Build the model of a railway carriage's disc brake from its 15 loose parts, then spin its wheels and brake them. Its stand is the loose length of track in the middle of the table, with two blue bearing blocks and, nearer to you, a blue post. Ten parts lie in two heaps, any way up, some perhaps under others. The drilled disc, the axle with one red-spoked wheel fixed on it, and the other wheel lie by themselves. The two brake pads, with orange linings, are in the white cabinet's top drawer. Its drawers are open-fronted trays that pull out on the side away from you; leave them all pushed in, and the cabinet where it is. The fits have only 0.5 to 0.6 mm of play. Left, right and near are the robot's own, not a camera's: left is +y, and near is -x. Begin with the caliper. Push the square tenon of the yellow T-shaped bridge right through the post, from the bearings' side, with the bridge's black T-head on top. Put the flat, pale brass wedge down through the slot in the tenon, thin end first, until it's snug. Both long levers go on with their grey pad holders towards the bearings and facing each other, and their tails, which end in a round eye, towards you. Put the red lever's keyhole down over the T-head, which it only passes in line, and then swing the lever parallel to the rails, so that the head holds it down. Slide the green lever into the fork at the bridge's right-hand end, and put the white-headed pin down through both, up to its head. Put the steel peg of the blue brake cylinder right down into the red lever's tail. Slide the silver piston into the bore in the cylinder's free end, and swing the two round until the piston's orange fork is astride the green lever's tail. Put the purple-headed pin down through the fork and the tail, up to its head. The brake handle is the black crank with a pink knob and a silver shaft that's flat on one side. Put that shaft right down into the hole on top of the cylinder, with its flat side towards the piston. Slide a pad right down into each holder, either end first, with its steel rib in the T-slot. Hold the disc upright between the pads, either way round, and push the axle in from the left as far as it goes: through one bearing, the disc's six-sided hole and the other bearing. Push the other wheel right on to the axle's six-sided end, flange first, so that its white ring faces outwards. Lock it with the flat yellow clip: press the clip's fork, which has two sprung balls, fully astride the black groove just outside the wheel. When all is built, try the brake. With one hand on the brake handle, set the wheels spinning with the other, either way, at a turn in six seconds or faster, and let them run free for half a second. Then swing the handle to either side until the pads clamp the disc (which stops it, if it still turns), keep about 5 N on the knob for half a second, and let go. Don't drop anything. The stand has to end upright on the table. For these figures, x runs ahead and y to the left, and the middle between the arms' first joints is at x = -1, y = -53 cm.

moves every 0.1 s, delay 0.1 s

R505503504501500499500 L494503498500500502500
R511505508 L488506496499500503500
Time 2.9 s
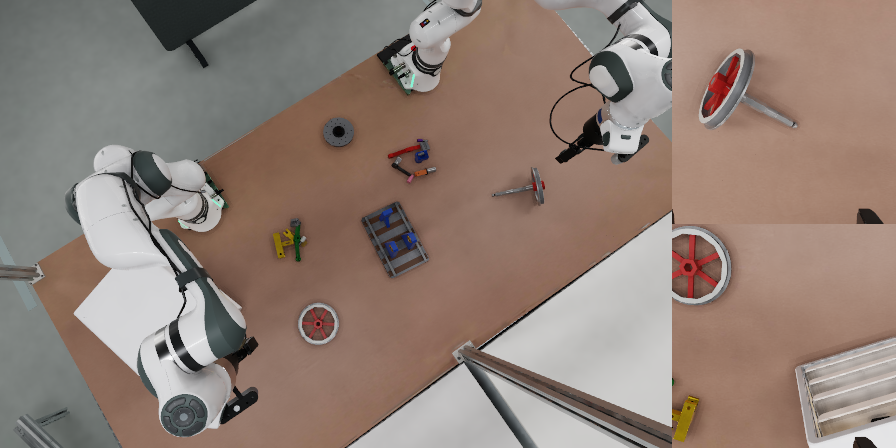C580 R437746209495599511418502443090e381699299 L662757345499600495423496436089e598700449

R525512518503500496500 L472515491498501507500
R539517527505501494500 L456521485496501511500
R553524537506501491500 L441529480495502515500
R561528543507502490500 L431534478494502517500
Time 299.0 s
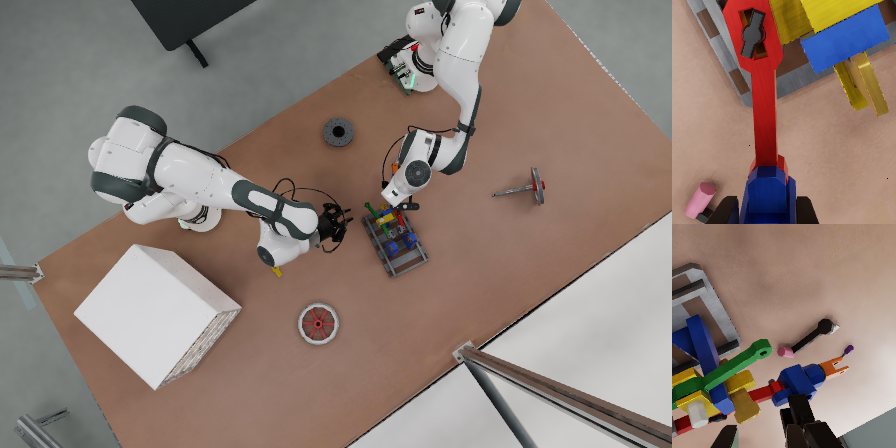C580 R509814311564562546474461588027e386698318 L553835340498599516400498498032e584707428

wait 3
L499501500501496500490
L499500500502491500490
L497500499503481501490
L495500498505472502490
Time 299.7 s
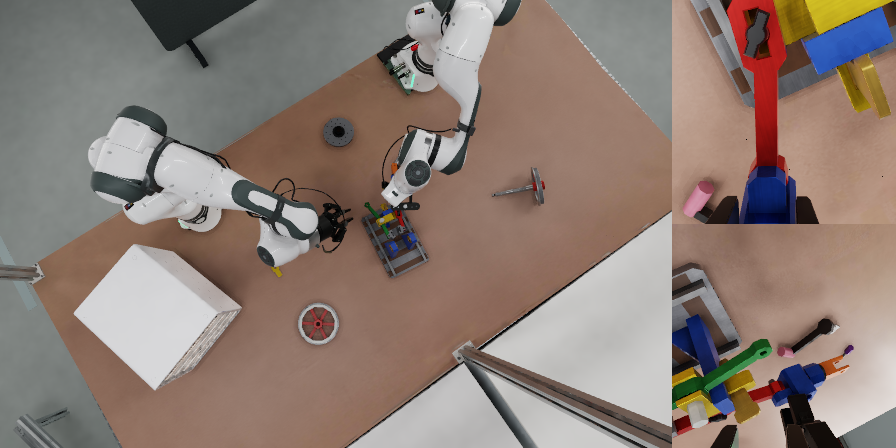C580 R509814311564562546474461588027e386698318 L552835340498599516400499492032e584707428

L493500497507462504490
L492500496509455505490
L490500495509452506490
L488500494509451507490
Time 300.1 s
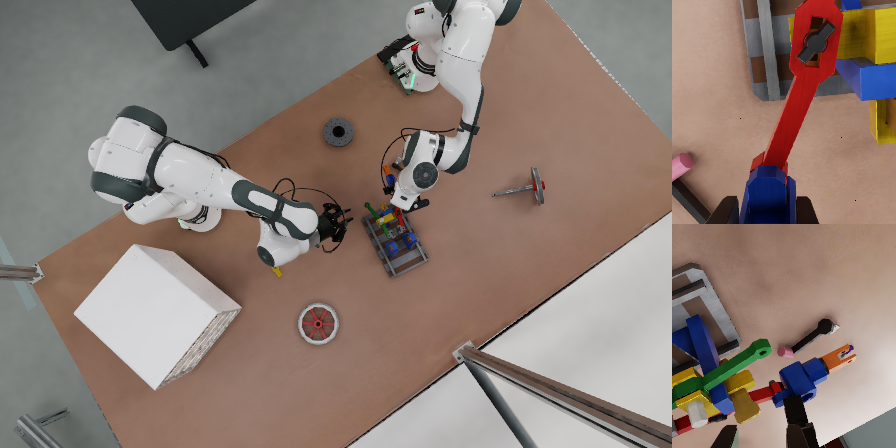C580 R509814311564562546474461588027e386698318 L552834340489598517412499452032e584707428

L486500493508451508490
L486501493506451508490
L487501493504450507490
L489500492502450505490
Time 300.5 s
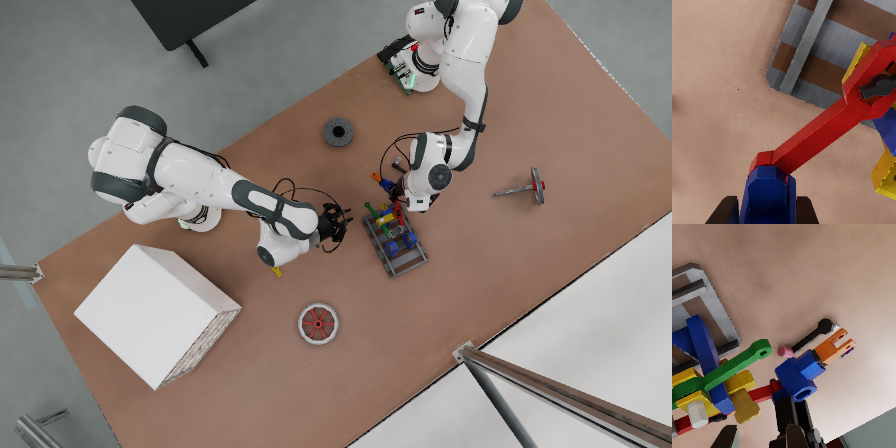C580 R509814311564562546474461588027e386698318 L549835339476596515446499416032e585707429

L491500492500450504490
L492500492500450503490
L493500492499454503490
L493500493499458503490
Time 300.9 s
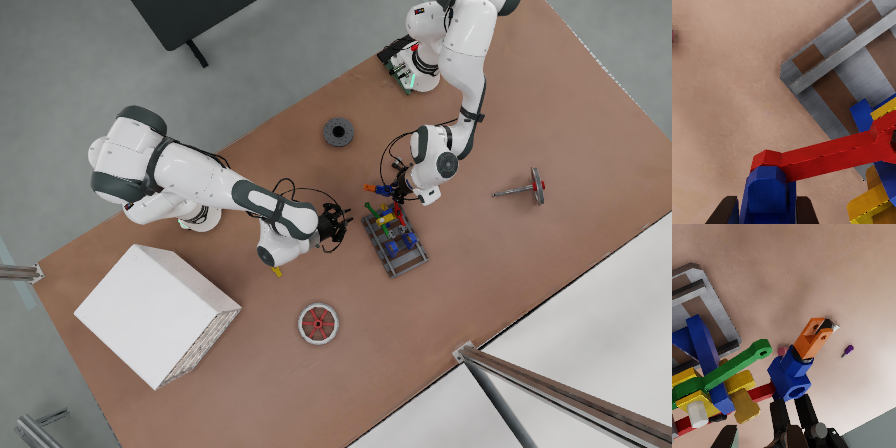C580 R509814311564562546474461588027e386698318 L548835337471596499498498400032e584704433

L494500494500467503490
L495500494500475503490
L495500495500484503490
L495500496500491503490
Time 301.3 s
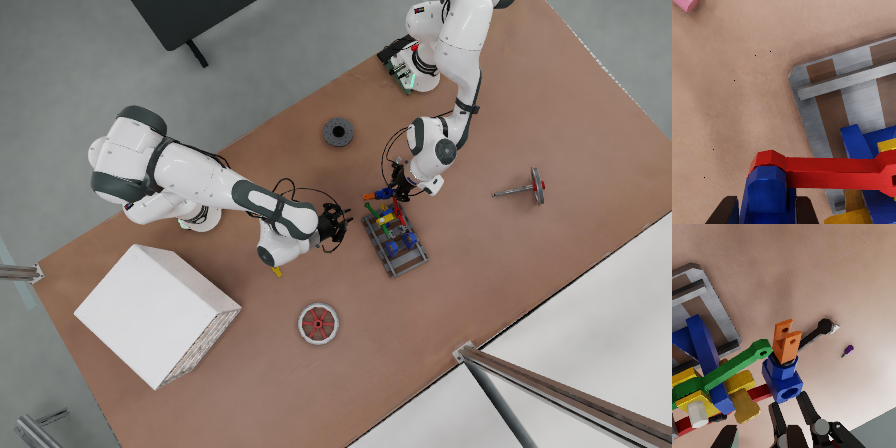C580 R509814311564562546474461588027e386698318 L548835336472596492520498402032e583703436

L495500496500495503490
L495500496501496503490
L495500496501497503490
L495500496501497503490
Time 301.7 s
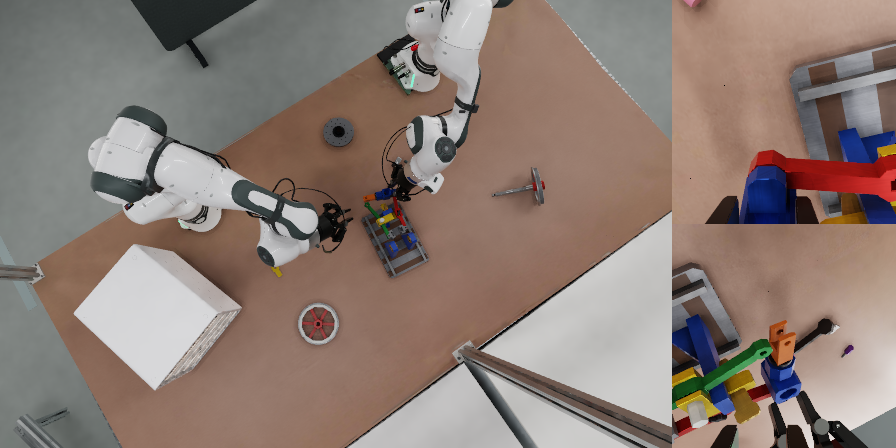C580 R509814311564562546474461588027e386698318 L548835336472595491523498403032e583703436

L495500496500498503490
L495500497
L496500497
L497500497
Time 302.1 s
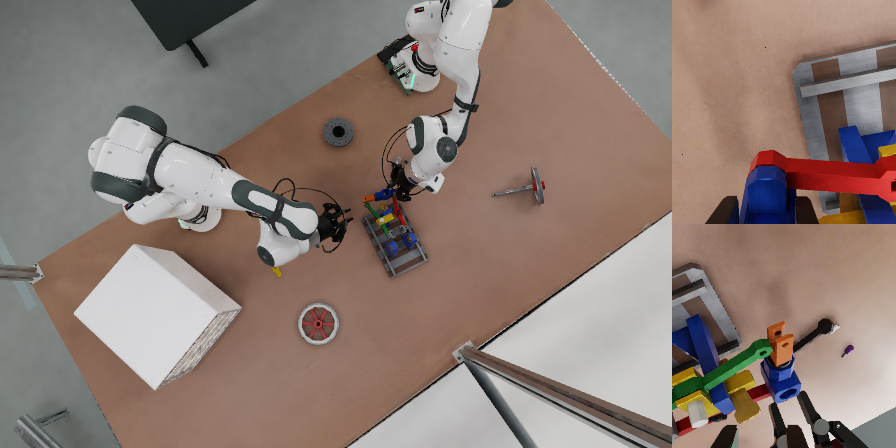C580 R509814311564561546474461588027e386698318 L547834336470595490526498403032e583703436

L498501497
L499501498
L499501498
L499501498
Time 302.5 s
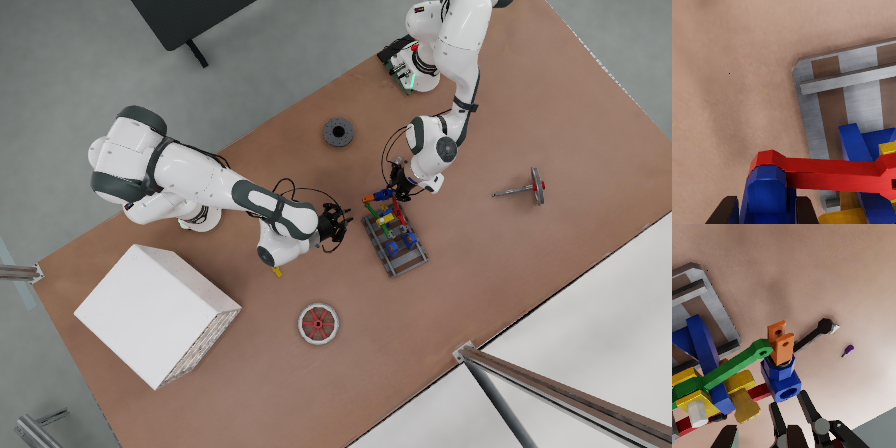C580 R509814311564561546474461588027e386698318 L547834336470595490525498403032e583703436

L499500498
L499500498
L499500498
L499500498
L499500498
L499500498
L500500498
L500500498500499502490
L500499498500499503490
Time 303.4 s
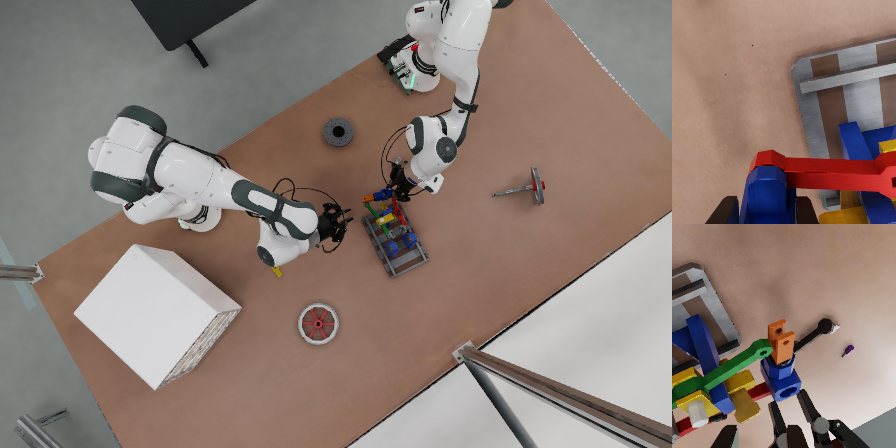C580 R509814311564562546474461588027e385698319 L546834336469595490525498403032e583703436

L501499498499499505490
L503499499499499505490
L504500500499500503490
L505500500
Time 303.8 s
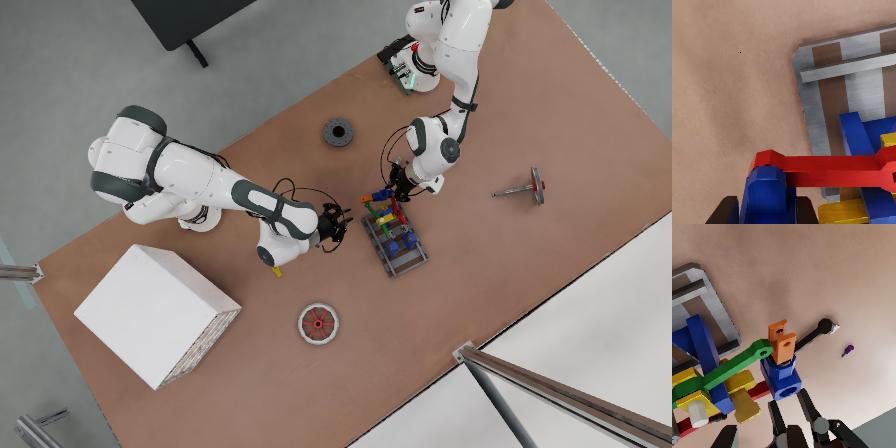C580 R509814311564562546474461588027e385698319 L545834335464593490525499403032e583703435

L505500500
L505500500
L505500500
L505500500
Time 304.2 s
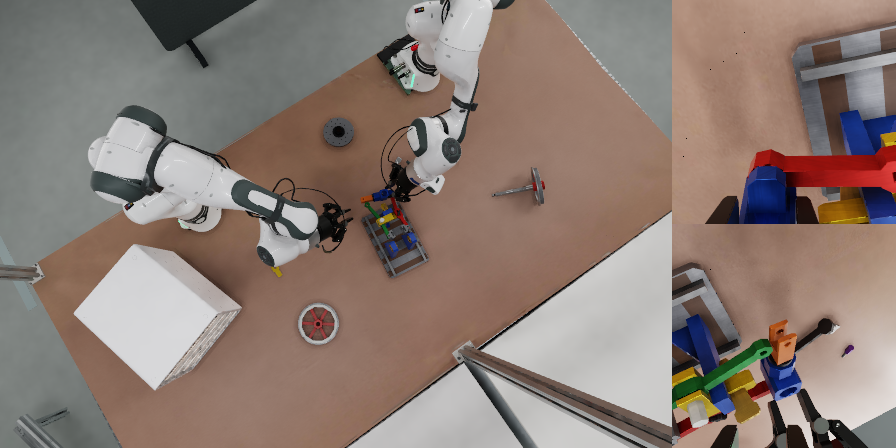C580 R509814311564562546474461588027e385698319 L545834335464593490525499403032e583703435

L505500500
L505500500
L505500500
L505500500499499500490
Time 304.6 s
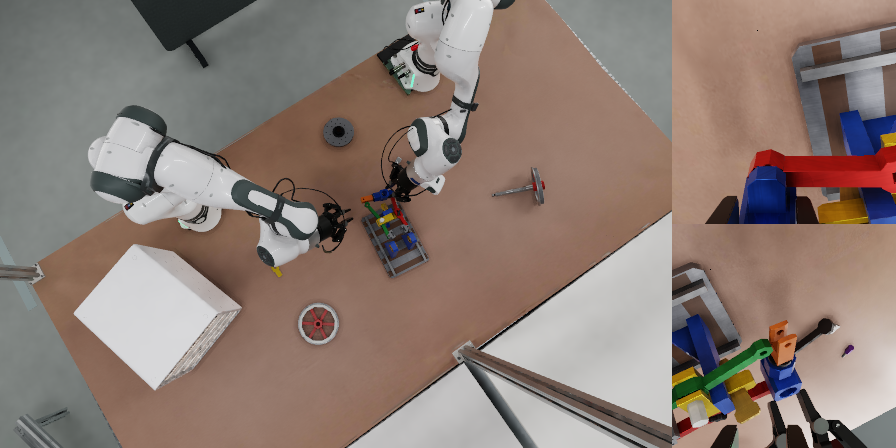C580 R509814311564562546474461588027e385698319 L545834335464593490525499403032e583703435

L506500501499499501490
L506500501
L507500502500500501490
L507500502
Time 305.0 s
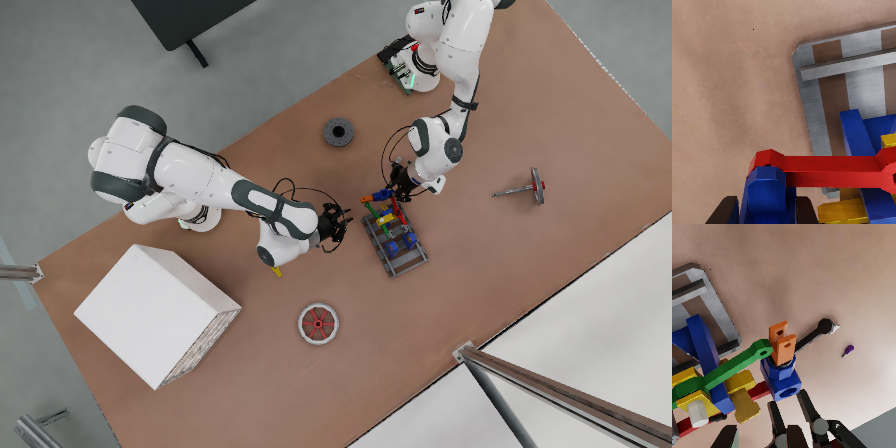C580 R509814311564562546474461588027e385698319 L546834335462592489525499403032e584703435

L506500501
L505500501
L505500501
L505500501
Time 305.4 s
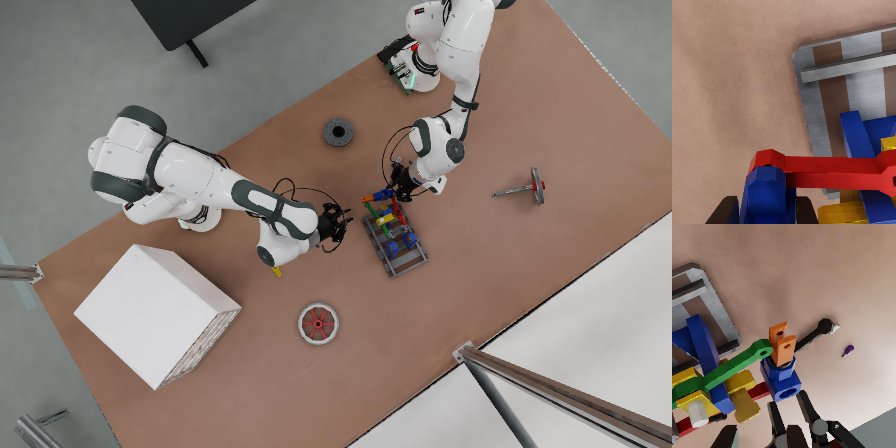C580 R509814311564562546474461588027e385698319 L546834335462592490525499403032e584703435

L504500501
L504500501
L504500501
L504500501500499501490
L503500500
L503500500499499502490
L502500500
hold
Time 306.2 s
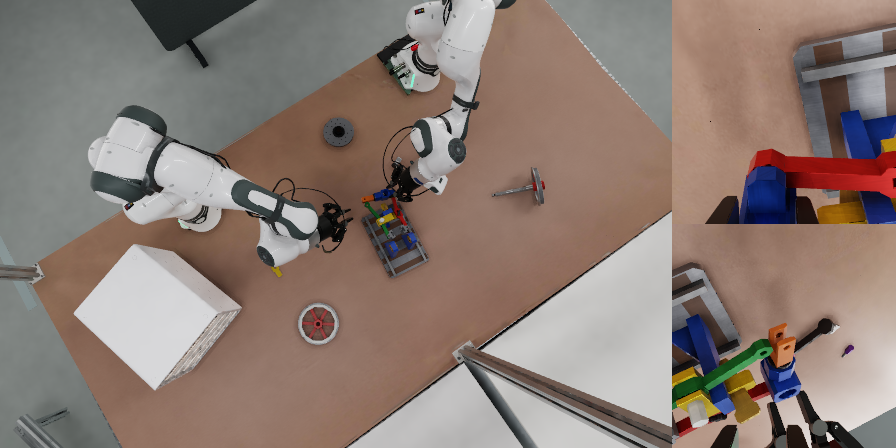C580 R509814311564562546474461588027e385698319 L546834335460591489526500403032e584703435

hold
hold
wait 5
L501500500499498500490
L501500499499496501490
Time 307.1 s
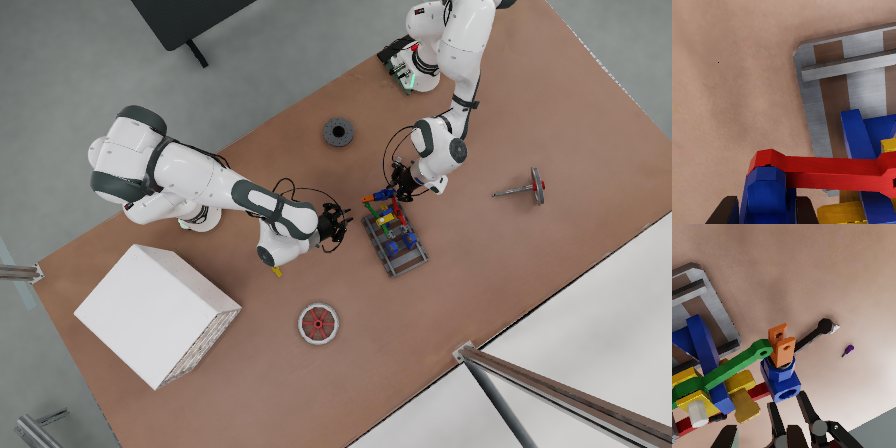C580 R509814311564562546474461588027e385698319 L546834335459591489527500404032e584703435

L501500499499493501490
L501499499499490501490
L501499499499488500490
L502499499500486500490
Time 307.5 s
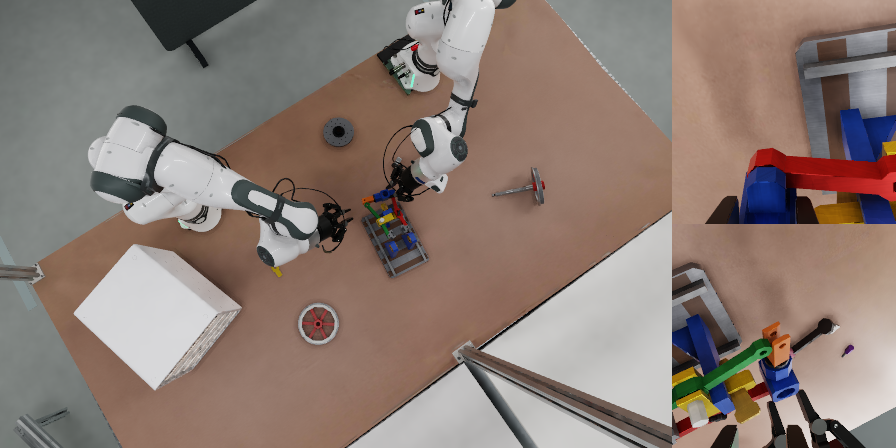C580 R509814311564562546474461588027e385698319 L546835335458590486532500405032e584703436

L503499499500487499490
L503499499500488499490
L504499499500490499490
L504499499500491499490
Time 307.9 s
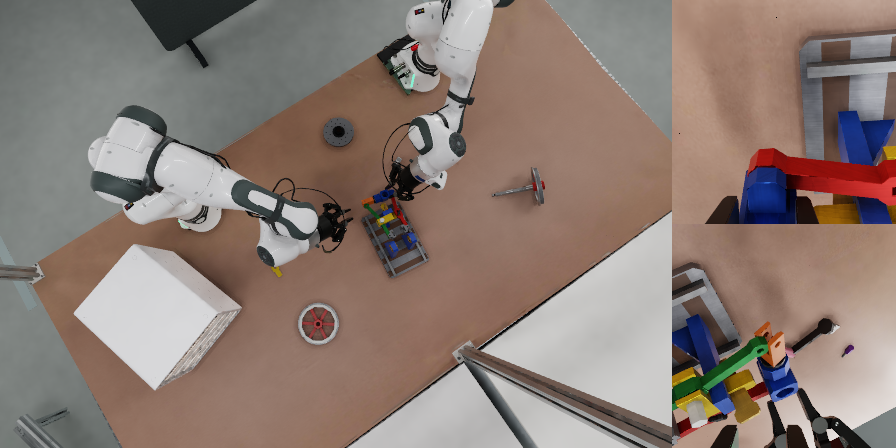C580 R509814311564562546474461588027e385698319 L546835335459589483539500408032e584703436

L504499499500492499490
L504499499500494499490
L503499498500495498490
L503499498500496498490
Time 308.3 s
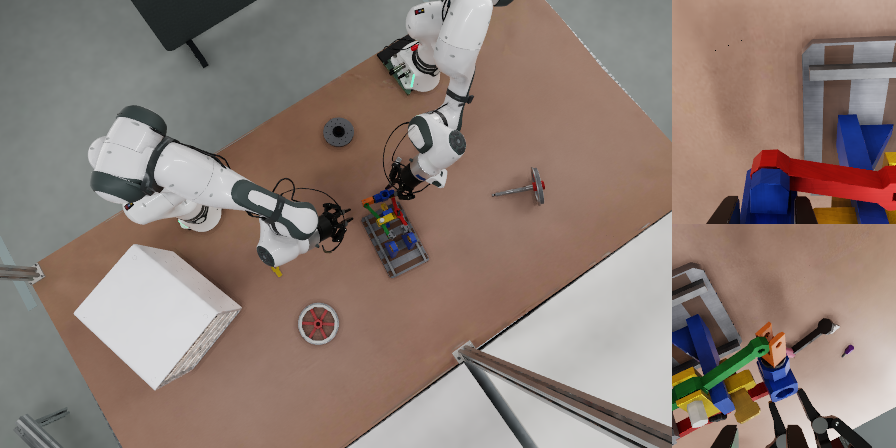C580 R509814311564562546474461588027e385698319 L546835335459589482541500409031e583702437

L503499498500496498490
L503499498500496498490
L502499498500498499490
L502499498500499500490
L502499499499503501490
L501499499499506503490
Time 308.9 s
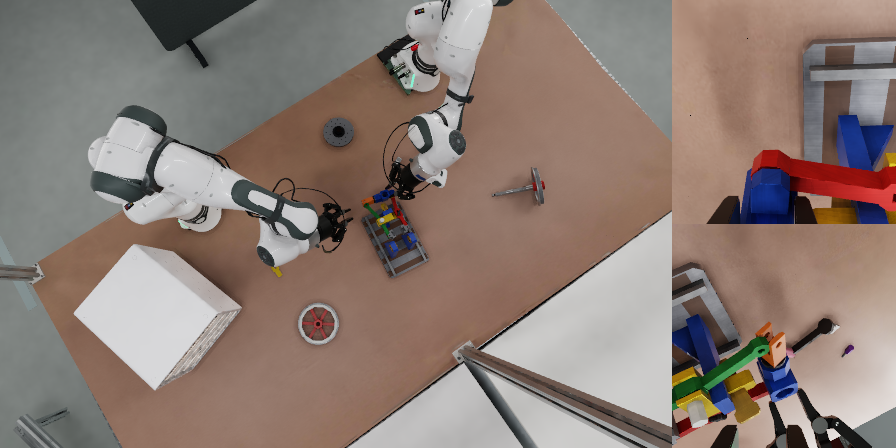C580 R509814311564561546474461588027e385698319 L546835335459589482541500409030e584702437

L501499500499507503490
L500499499500507503490
L499499499500505503490
L497499498501503502490
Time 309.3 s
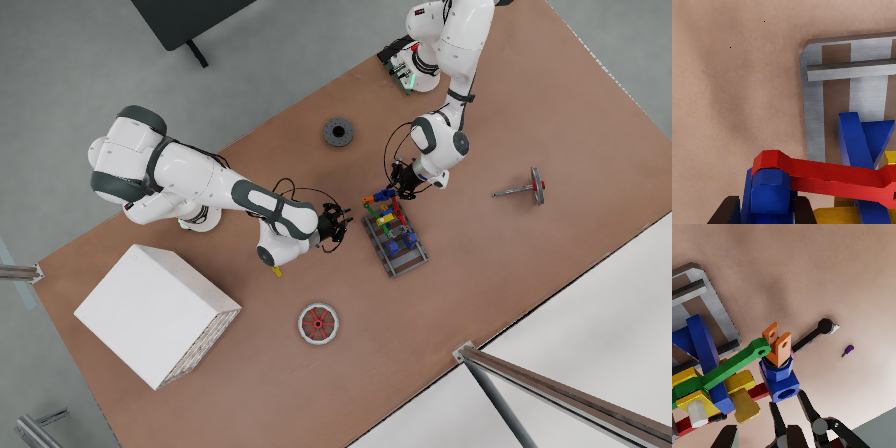C580 R509814311564561546474461588027e385698319 L547835336456588483535499406030e584702437

L496499498
L495499497
L495499497
L495499497
L495499497
L495499497
L495499497500500503490
L494499497500500503490
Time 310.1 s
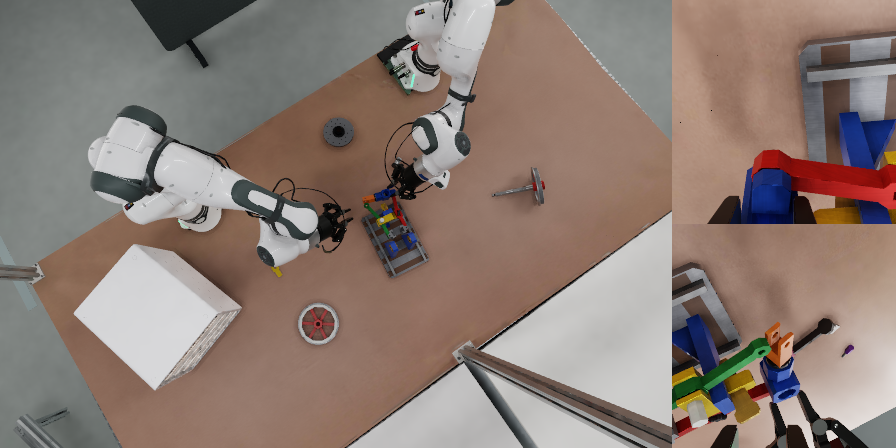C580 R509814311564561546474461588027e385698319 L547835336455588483535500406030e584702437

L494499497499500504490
L493499497499500504490
L494499497499500503490
L494499497
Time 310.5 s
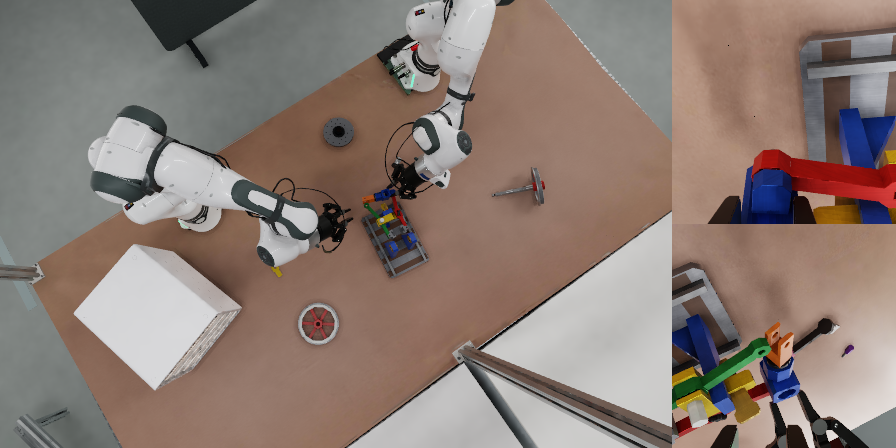C580 R509814311564561546474461588027e385698319 L547835336453586481536499407029e584702437

L494499497
L494499497
L494499497
L494499497
L494499497
L494499497
L494499497500500502490
L493499497499500503490
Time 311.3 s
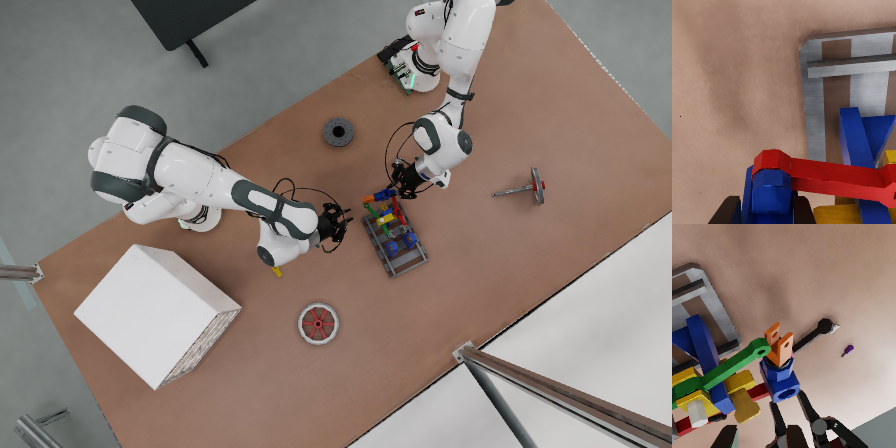C580 R509814311564561546474461588027e385698319 L547835336453586481536499407029e584702437

L493499497499500504490
L493499497499500504490
L494499497
L494499497
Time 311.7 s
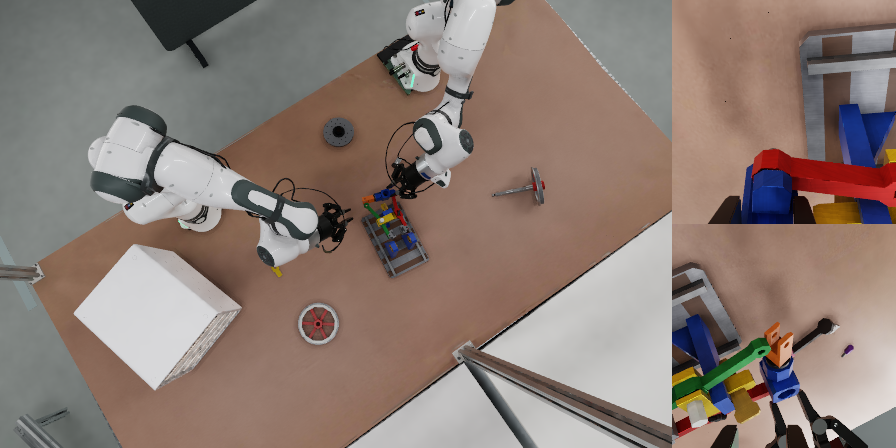C580 R509814311564561546474461588027e385698319 L547835336451585479537499407029e585702437

L494499497
L494499497
L494499497
L494499497
L494499497
L494499497
L494499497500499502490
L494499497500497502490
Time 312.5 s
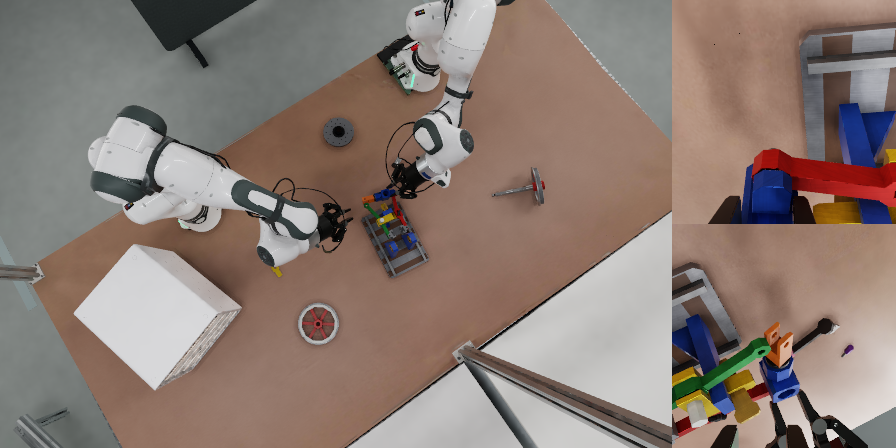C580 R509814311564561546474461588027e385698319 L547835336450584479538499407029e585702437

L495499497499493503490
L497500498499490503490
L498500498499489502490
L500499499499488501490
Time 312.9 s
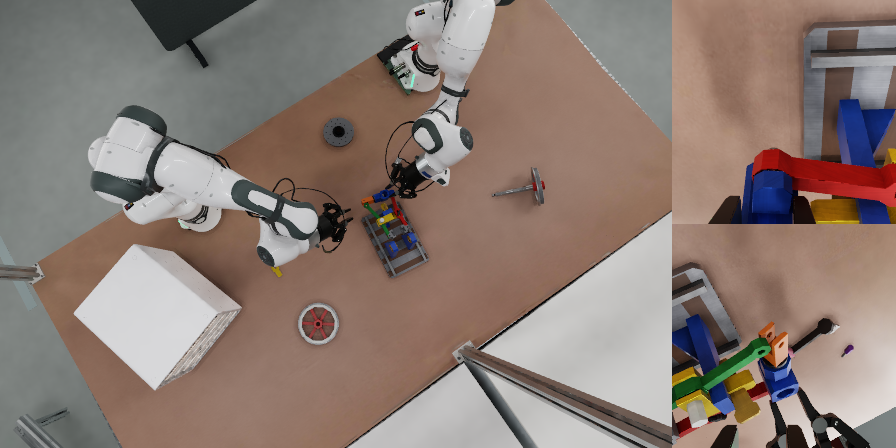C580 R509814311564561546474461588027e385698319 L545835335449582474546500411029e584702437

L502499499499489500490
L503499499500490499490
L500500500500500500490
L500500500500500500490
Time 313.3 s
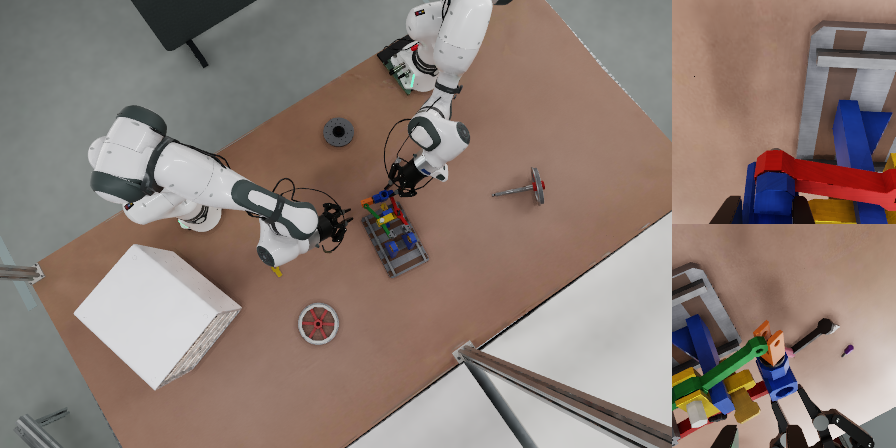C580 R509814311564561546474461588027e385698319 L545835335450582471550499414028e584702438

hold
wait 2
L500500500500501501490
L501500500500502501490
L501500501500505502490
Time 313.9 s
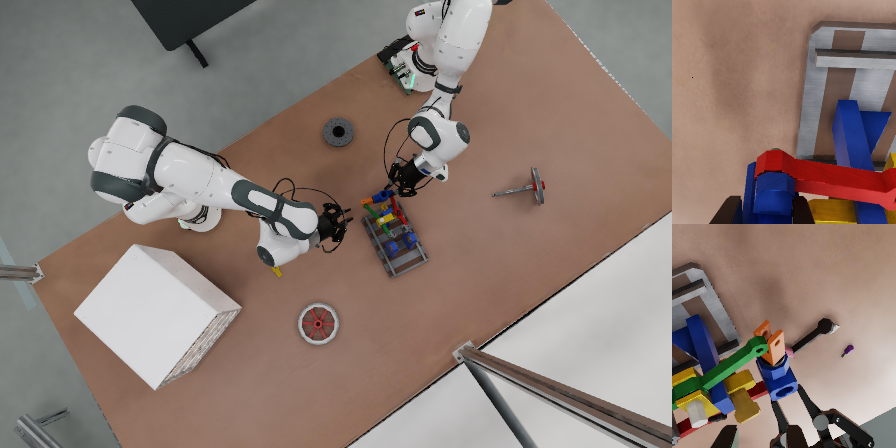C580 R509814311564561546474461588027e385698319 L545835336450582471550499413028e584702438

L502500501500507503490
L502500501500507504490
L501500500500507504490
L499500500501505503490
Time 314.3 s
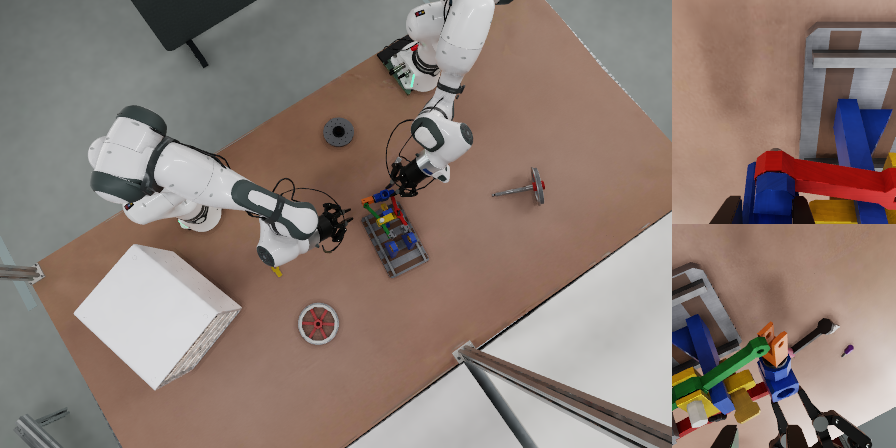C580 R509814311564561546474461588027e385698319 L547835336447580472545499411028e585702438

L497500499501503502490
L495500498501503502490
L495500498501503502490
L495500498501502501490
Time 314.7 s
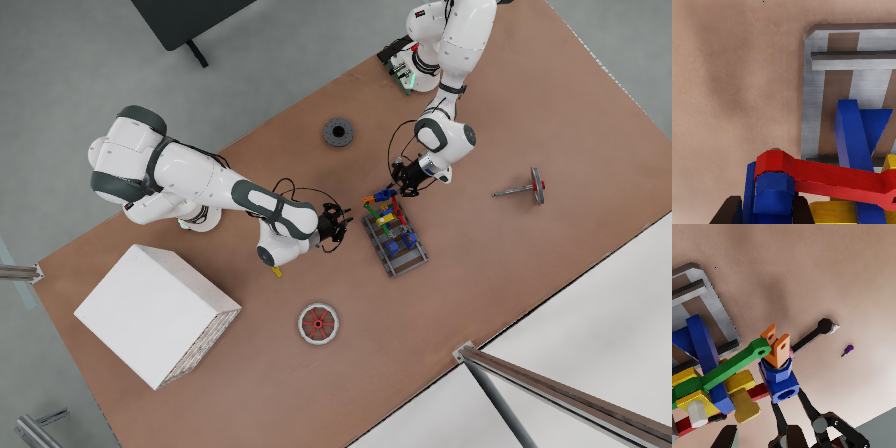C580 R509814311564561546474461588027e385698319 L547834336446580473544499410023e585702437

L495501500501502501477
L494501501501502500480
L494501501501502500480
L495501501501501500481
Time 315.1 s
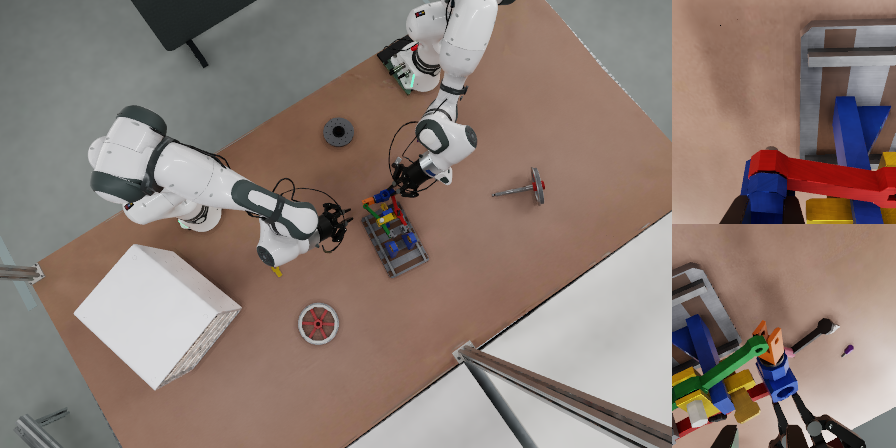C580 R509814311564561546474461588027e385698319 L547834335445579473543499410008e585702437

L495502503502501500486
L496502504
L498502505
L498502505
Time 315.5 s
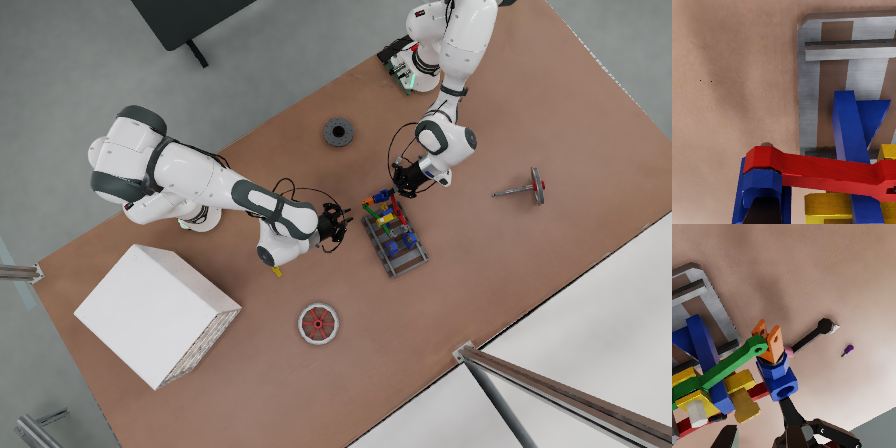C580 R509814311564561546474461588027e385698319 L546834335445579474542499409000e585703436

L498502504
L498502504
L498501503501502502500
L497501502500504503500
L497501500499505504500
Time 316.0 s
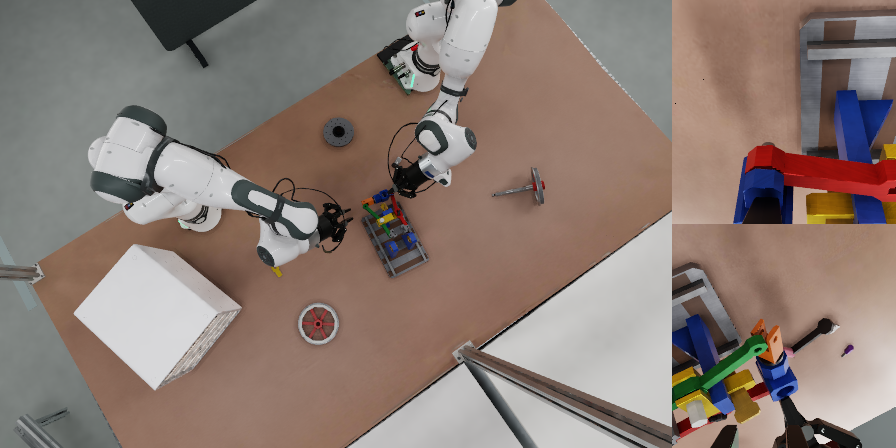C580 R509814311564561546474461588027e385698319 L545834335444579475541501409000e586703436

L498500497498507504500
L498501497498505503500
L499501497498504502500
L500501498
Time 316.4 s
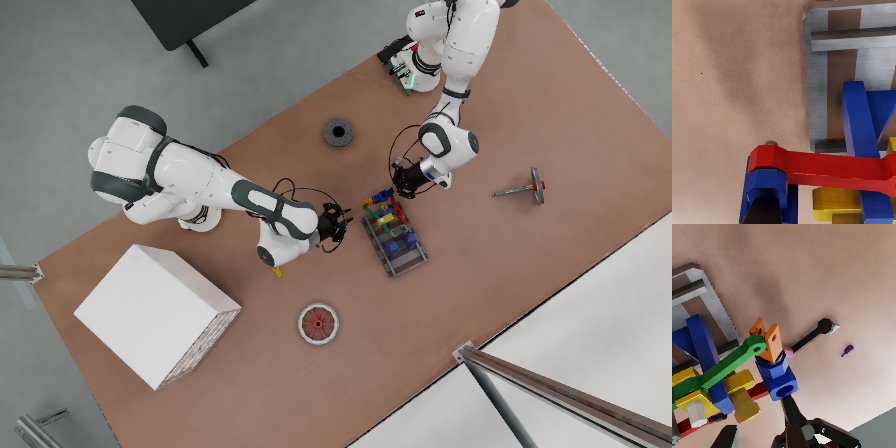C580 R509814311564561546474461588027e385698319 L545834335441577477537501407000e586703435

L501501498
L501501498
L501501498
L501501498
L501501498
hold
L500501498499503502500
L500501498498506503500
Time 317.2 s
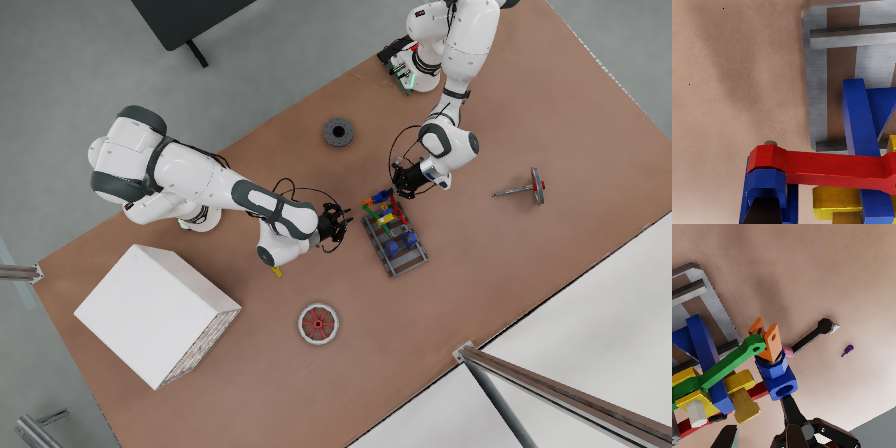C580 R509814311564561546474461588027e385698319 L545834335440577477536501407000e587704434

L499501499498508503500
L500501499498507503500
L499501498498506503500
L500501498498504502500
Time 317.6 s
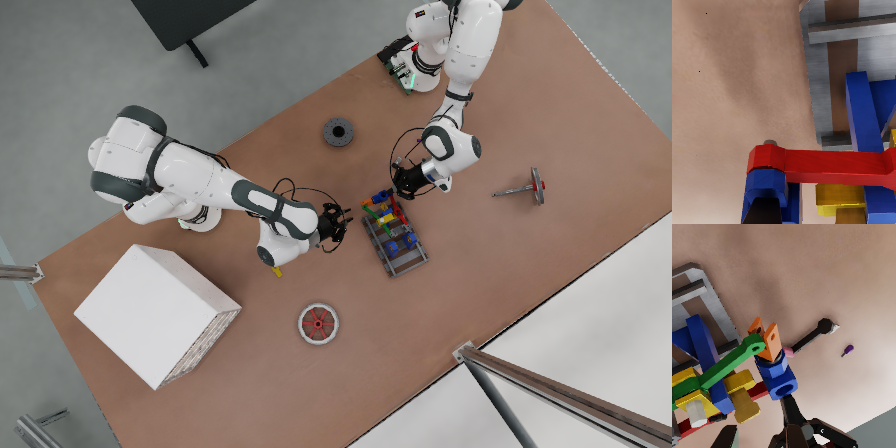C580 R509814311564561546474461588027e385698319 L544834335437575480531501405000e587704433

L500501499498503501500
hold
hold
hold
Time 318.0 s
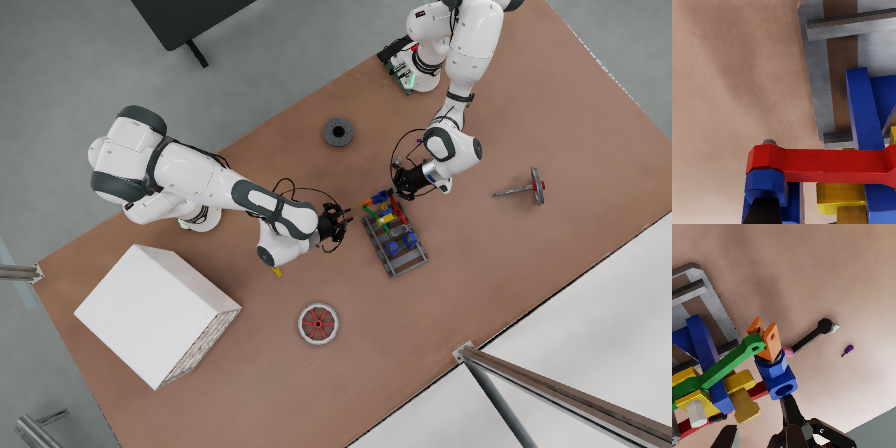C580 R509814311564561546474461588027e385698319 L544834335436575481530501404000e588704433

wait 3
L500501499499499500500
L500501498500497500500
L499501498500493499500
L499500498501489498500
L499500498501485498500
L499500499501483497500
L501500501500485497500
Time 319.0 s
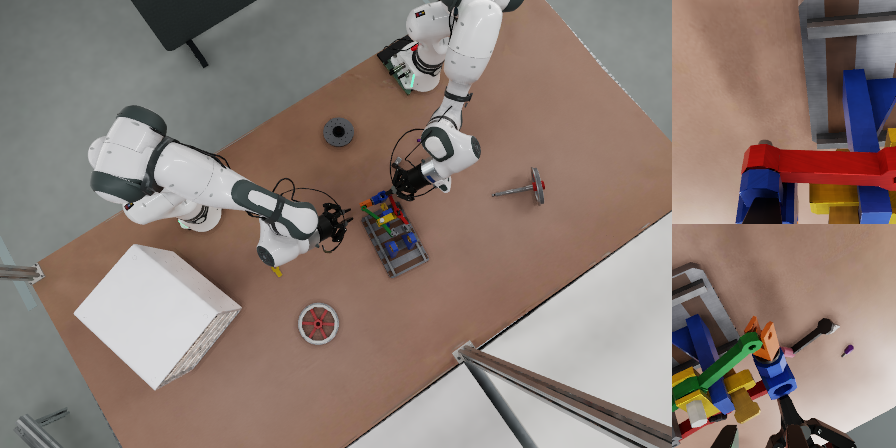C580 R509814311564561546474461588027e385698319 L543834333438575477538503407000e587704433

L500500500500500500500
L500500500500500500500
hold
hold
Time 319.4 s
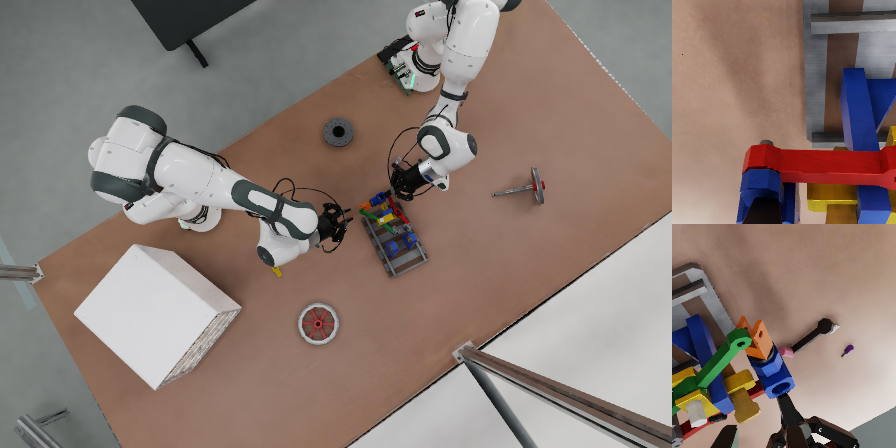C580 R509814311564561546474461588027e385698319 L543834333439575476540503408000e586704433

hold
R500497495 L502498500
R499495489 L502496500
R498489475 L504490501
R497484463 L506484501
R496479448 L508474502499500499500
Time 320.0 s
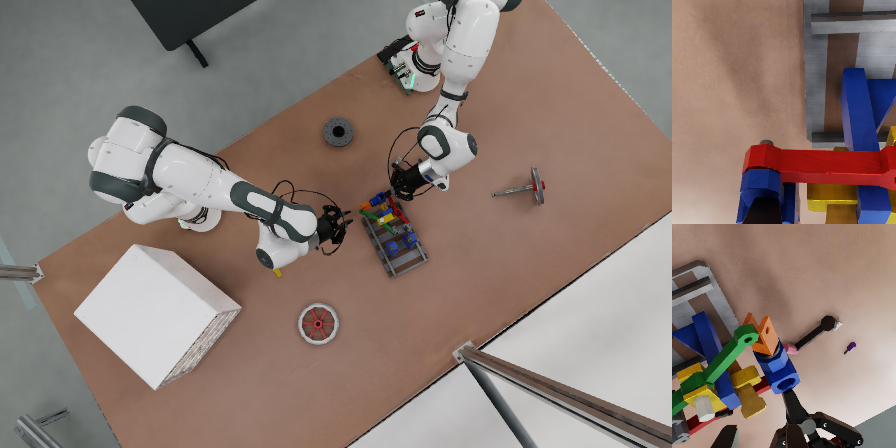C580 R509812307564561546474461588027e385698318 L543834333439575476540503408000e586704434

R496475439 L510464503498501499500
R496476440 L508459503492507494500
R497478445 L506458503486513490500
R498485459 L501467503478523482500
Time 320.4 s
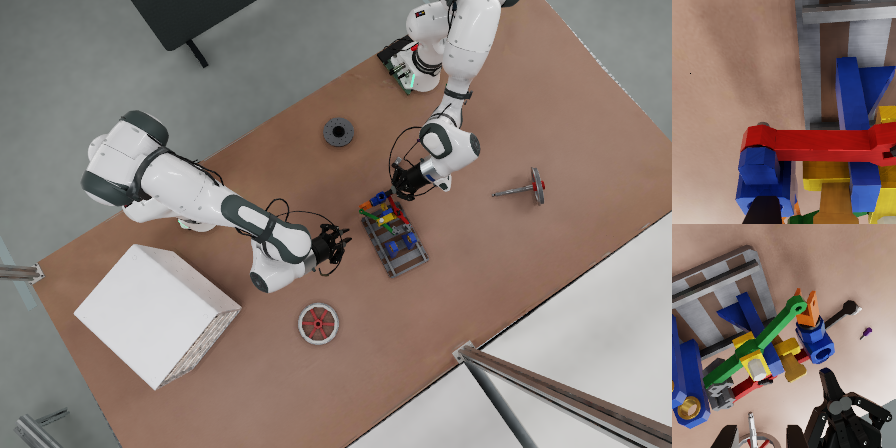C580 R508803287565561545475461589027e384697316 L544827332441577477531495405000e585702437

R500491471 L495477504472532476500
R501498484 L492488504468540470500
R502503492 L490494505466544466500
R502505495 L490497504468548465500
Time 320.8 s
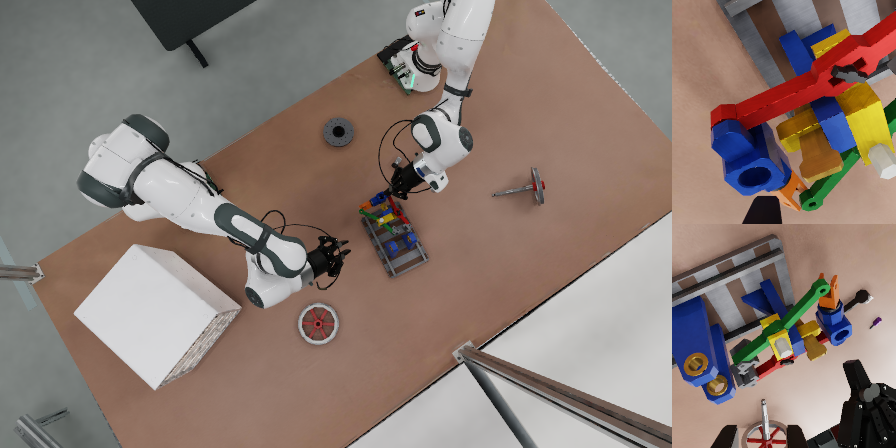C580 R507800283566561545475462589027e383697315 L539826331455585475485465408000e582701440

R501506496 L491497503469550464500
R502506496 L492497501472551464537
R502506496 L493498499475552464537
R502505496 L491499498478553464535
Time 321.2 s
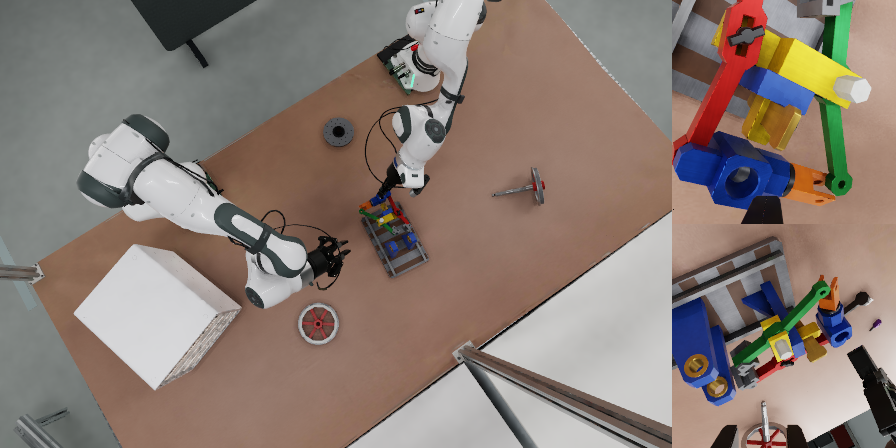C580 R507801283565562545475462589027e384697314 L535827332472592471433460437015e580701441

R503504496 L491500496482550466522
R503503497 L494499496487536475509
R502502498 L491499494489537475500
L489498491490542471500
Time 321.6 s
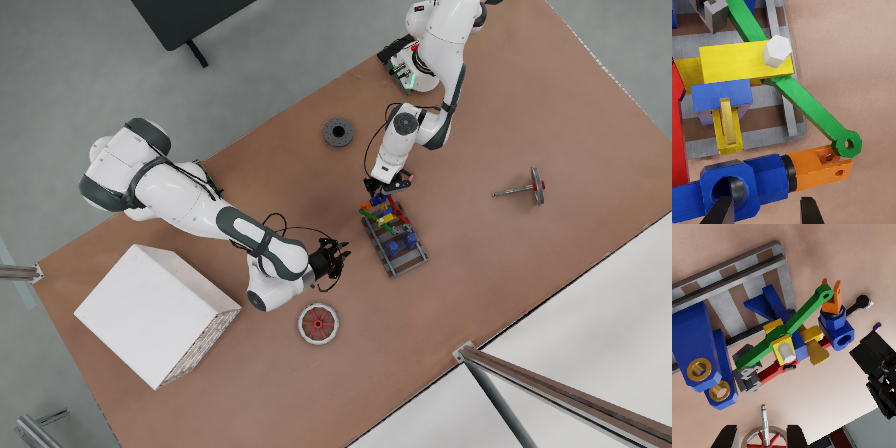C580 R508802281564561546474461588027e384698312 L533829332488594468403482482036e579702439

L487498490493548466500
R499499502 L484498489495550464500
R499499502 L483498487498552462500
R499499502 L483499487500553461500
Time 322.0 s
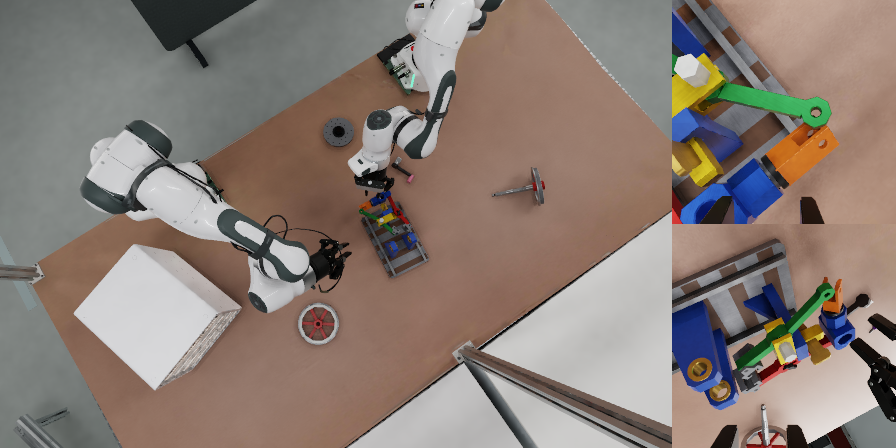C580 R508802281564561546474460588027e385698312 L529831332506593464407519533036e576704435

R499499502 L485499487503549464500
R499499502 L485499488505544467500
R499499501 L488497489505534474500
L490496490504525481500
